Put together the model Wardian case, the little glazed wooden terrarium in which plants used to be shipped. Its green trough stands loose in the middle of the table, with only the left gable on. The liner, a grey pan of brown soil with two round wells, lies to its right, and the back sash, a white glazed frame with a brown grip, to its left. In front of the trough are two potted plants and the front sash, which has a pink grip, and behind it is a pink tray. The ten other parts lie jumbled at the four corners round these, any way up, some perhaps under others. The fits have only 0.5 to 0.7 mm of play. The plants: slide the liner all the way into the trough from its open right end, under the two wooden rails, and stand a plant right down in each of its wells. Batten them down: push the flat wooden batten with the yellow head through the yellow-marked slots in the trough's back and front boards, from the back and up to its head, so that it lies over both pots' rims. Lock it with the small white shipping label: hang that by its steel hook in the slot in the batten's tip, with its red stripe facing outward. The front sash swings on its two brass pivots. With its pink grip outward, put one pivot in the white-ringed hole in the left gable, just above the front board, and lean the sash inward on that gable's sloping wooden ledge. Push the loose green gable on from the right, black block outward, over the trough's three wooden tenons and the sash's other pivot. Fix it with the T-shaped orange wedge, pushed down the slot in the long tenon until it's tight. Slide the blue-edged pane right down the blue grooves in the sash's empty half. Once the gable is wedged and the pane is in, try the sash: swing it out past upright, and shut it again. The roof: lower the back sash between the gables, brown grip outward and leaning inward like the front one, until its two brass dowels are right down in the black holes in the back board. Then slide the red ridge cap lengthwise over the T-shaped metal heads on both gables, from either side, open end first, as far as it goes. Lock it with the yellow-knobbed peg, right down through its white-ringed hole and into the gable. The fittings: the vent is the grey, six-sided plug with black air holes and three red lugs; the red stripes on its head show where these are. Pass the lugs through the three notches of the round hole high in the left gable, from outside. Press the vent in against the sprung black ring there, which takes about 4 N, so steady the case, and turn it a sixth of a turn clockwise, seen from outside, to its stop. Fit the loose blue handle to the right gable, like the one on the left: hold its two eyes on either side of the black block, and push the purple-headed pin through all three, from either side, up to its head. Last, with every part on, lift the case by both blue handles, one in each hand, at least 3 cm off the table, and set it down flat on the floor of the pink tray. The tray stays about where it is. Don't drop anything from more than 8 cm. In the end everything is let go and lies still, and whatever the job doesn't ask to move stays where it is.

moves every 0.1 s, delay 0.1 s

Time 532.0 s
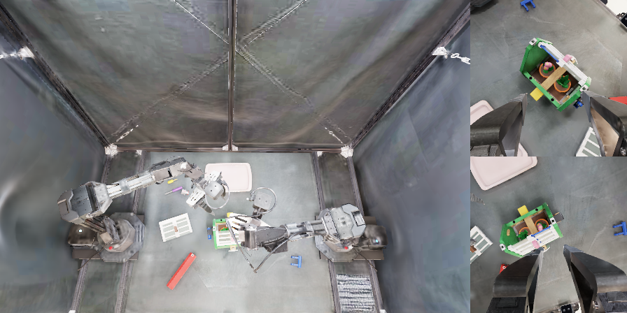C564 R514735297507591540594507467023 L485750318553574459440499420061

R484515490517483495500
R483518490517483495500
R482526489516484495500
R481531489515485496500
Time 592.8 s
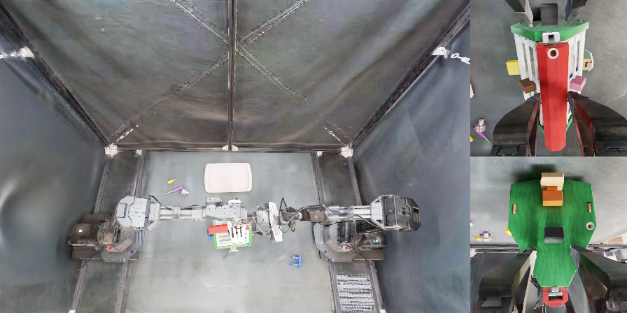C564 R521788305429570490511497401037 L500771303502600502510501400029

L489502498
L492501498
L494501499
L495501499
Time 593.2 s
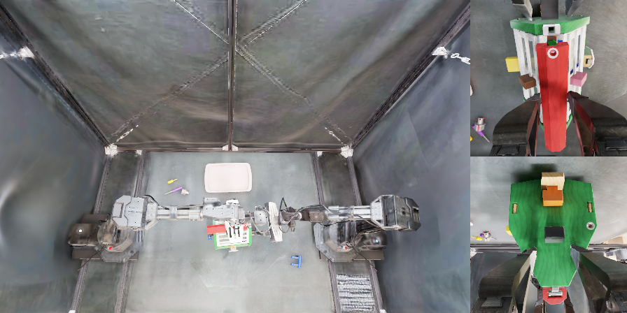C564 R521788305429570490511497401037 L498771303501600502510501400029

L495501499
L496501498
L497500499
hold
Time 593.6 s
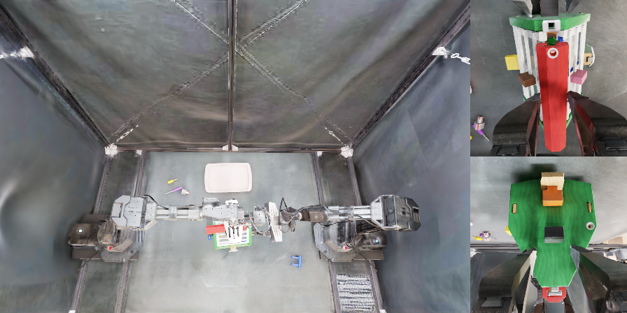C564 R521788305429570490511497401037 L497771302501600501510501400029

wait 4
L501500500
L501501500500500502490
L504501500
L509501501
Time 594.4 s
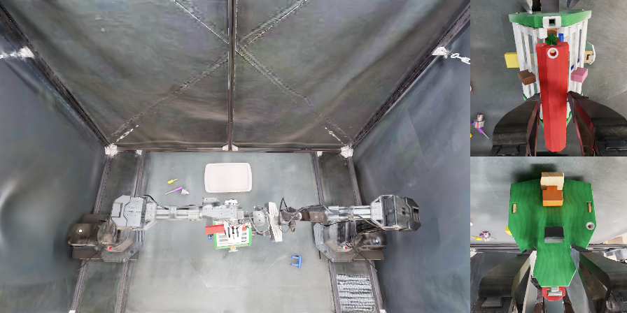C564 R521788305429570490511497401037 L497772302499600501510502401029

L509500501
L510501500
L512500501
L513500501
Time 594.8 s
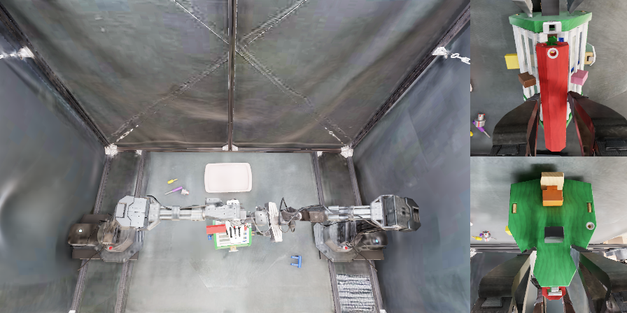C564 R521788305429570490511497401037 L498772303498600502510502401029

L513500501
L510500500
L507501501
L505500500
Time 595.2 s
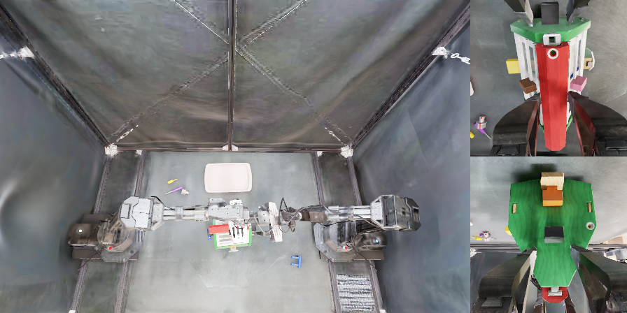C564 R521788305429570490511497401037 L500772303497600502510502401029

L505500500
L505501501
L505501501
L505500501
L504500500
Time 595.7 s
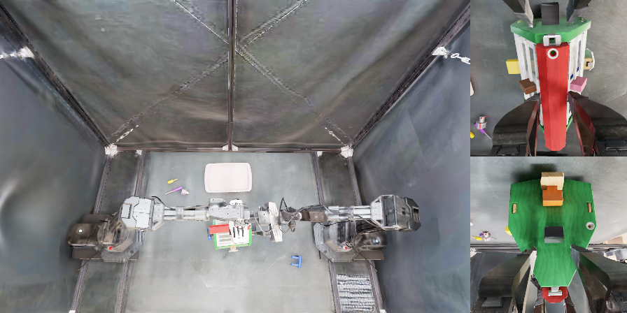C564 R521788305429570490511497401037 L501772303497600502510502401029

L503500500
L502499500
hold
hold
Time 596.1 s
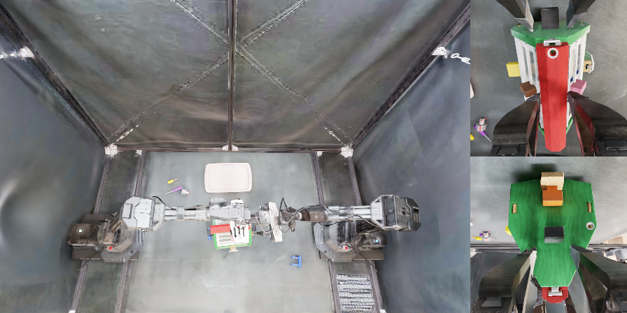C564 R521788305429570490511497401037 L502772303498600502510502401029

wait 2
L502501500
L505501501
L504501501
L502501500
